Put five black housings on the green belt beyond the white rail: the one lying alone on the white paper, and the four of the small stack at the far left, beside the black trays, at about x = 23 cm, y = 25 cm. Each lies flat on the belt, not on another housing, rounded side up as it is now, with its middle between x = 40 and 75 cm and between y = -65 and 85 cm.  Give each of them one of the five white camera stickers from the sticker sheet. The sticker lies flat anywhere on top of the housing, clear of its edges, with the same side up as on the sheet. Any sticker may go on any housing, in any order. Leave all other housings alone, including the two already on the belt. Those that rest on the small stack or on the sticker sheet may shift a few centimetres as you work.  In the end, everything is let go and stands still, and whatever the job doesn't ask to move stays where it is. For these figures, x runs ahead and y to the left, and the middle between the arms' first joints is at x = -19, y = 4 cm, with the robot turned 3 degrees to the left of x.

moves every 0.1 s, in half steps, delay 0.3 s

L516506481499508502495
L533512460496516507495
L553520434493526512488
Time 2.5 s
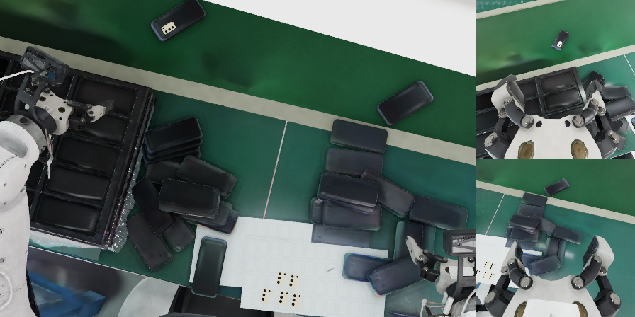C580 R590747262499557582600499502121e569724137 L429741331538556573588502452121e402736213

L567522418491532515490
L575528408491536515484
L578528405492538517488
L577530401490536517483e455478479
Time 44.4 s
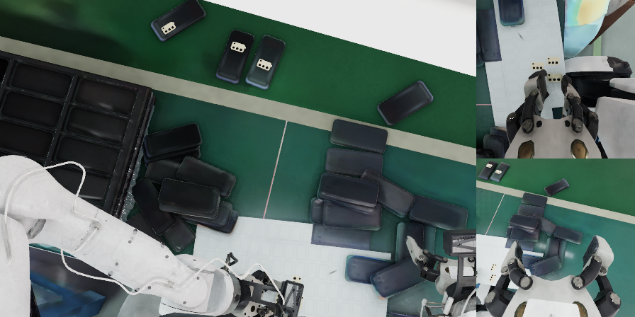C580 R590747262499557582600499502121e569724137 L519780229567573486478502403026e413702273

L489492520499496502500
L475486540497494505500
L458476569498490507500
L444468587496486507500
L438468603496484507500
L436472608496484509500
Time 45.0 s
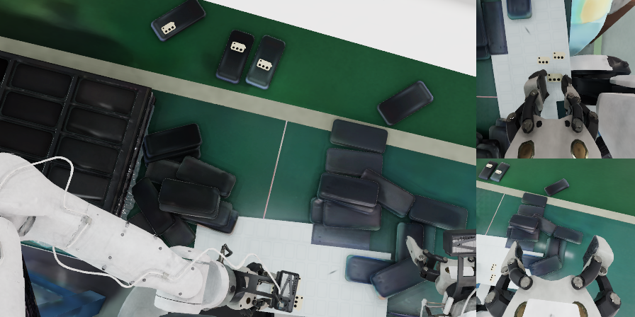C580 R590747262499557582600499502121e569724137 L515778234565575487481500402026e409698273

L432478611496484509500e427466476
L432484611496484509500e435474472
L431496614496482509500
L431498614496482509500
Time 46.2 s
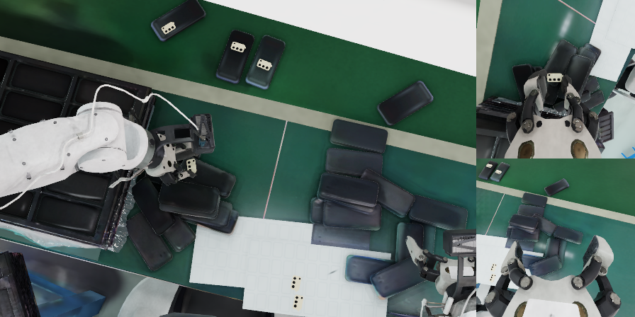C580 R590747262499557582600499502121e569724137 L474770298551586497515488402026e381680266

L493500514
L500500506
hold
hold
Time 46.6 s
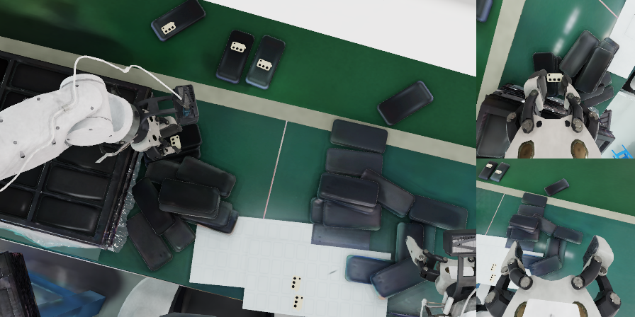C580 R590747262499557582600499502121e569724137 L467770308548588498522486403026e382680266

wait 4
L503516510495500505500
L506532521490500511500
L509544525491498513500
L506550523490498515500
L500544508492498510500
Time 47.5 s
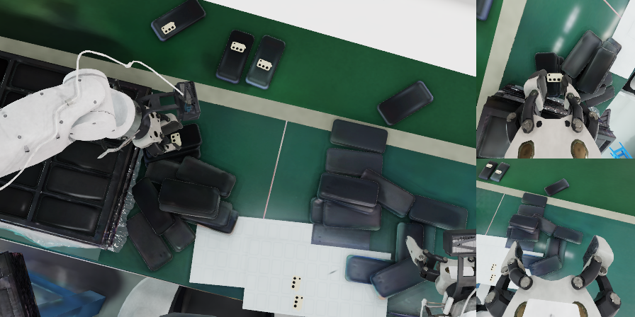C580 R590747262499557582600499502121e569724137 L468772310546589496522484404026e385681268

L500532500
L495520495498500501514
L497510497500500500512
L498504499500500500522
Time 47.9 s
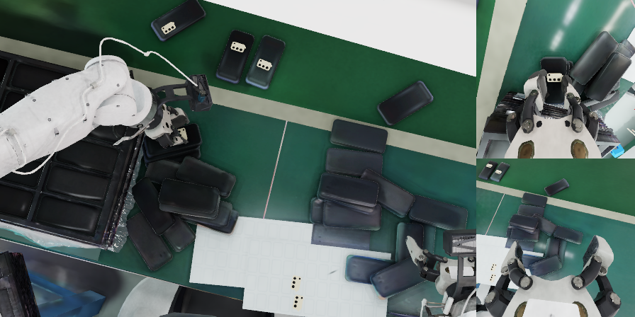C580 R590747262499557582600499502121e569724137 L469780314540591492525481405026e394685273

L497504497500500500515
L498504499502498493523
L498504501503496487516
L496504499502498491510
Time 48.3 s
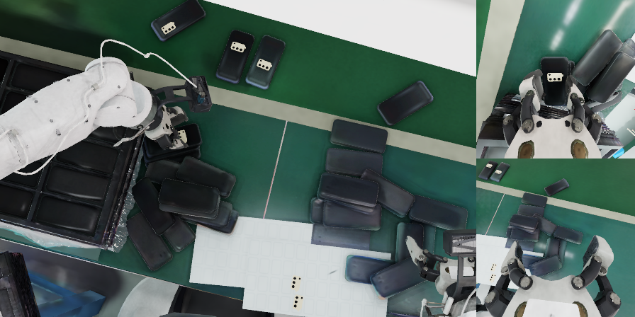C580 R590747262499557582600499502121e569724137 L469781314540591492524481405046e394685273

hold
hold
hold
hold
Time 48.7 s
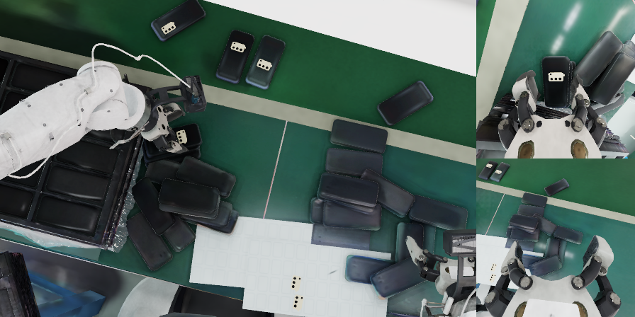C580 R590747262499557582600499502121e569724137 L469782314545589494525481405065e392686271

L499508498504500493500
L501516498507498486500
L496520493502498491500
L498516492
L499506498500500500481
L500502500500500500481
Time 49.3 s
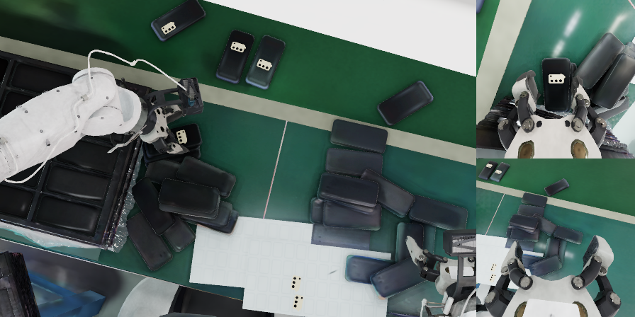C580 R590747262499557582600499502121e569724137 L469783314550586497524482405066e390687270

L500502500502500499488
L500502500502500499492
L502488501501500502491
L506476507501498502491
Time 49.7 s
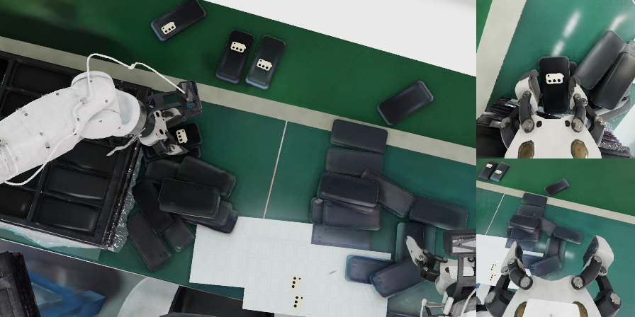C580 R590747262499557582600499502121e569724137 L469784314551586497524482405056e390688270

L519466526510492499490
L528464542519484501490
L519476526513492501490
L508488506
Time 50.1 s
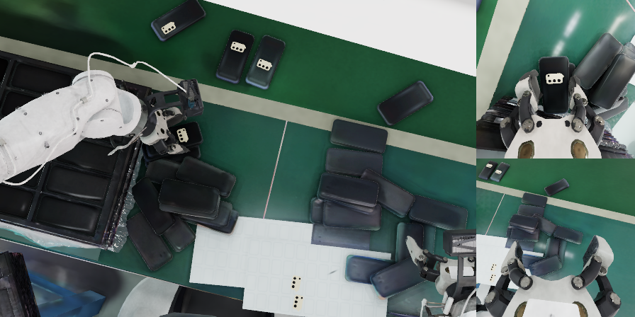C580 R590747262499557582600499502121e569724137 L470782315550586499526484405056e389687270

hold
hold
L505494526502488501490
L510492547502476501490
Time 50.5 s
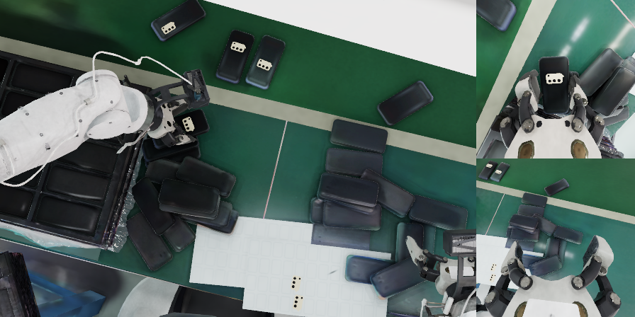C580 R590747262499557582600499502121e569724137 L473778319550586507531490405056e390686270

L520484575504462501490
L522482598507450502490
L525480611509444504490
L526480615509442504490
L510482617509442502490e571530516
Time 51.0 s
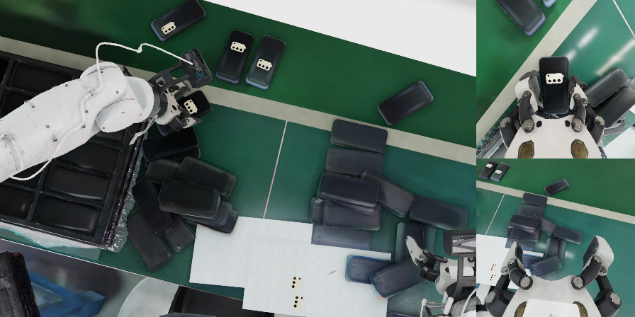C580 R590747262499557582600499502121e569724137 L475777331545587520551493415056e394687272

L490486617509444502490e573530512
L451504598504452501490
L425512584504460501490
L398518568504468501490
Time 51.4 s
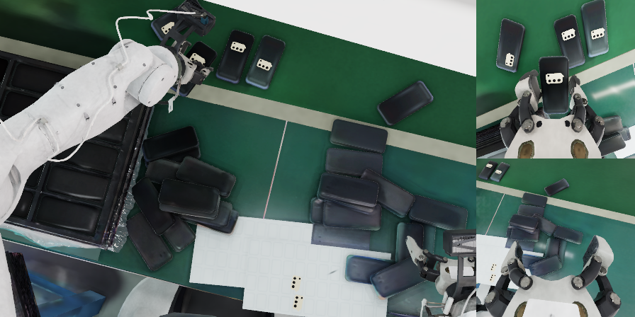C580 R590747262499557582600499502121e569724137 L477773355529586543582500443056e406690276

L393522549502478499490
L389526542500482500490
L385526543502484501490
L414532533506488498490
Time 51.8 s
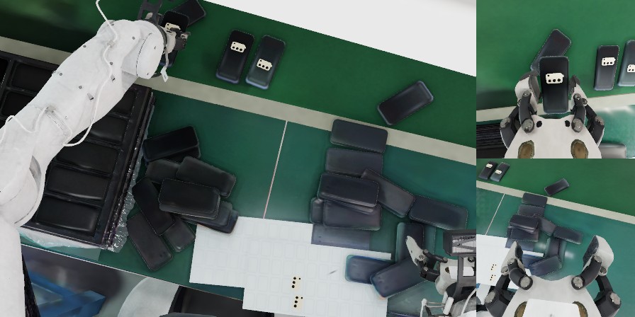C580 R590747262499557582600499502121e569724137 L462775371517584551594501466056e413693276

L442540524508492498490
L470544512508496498490
L481540505508498498490
L492524500504500499514
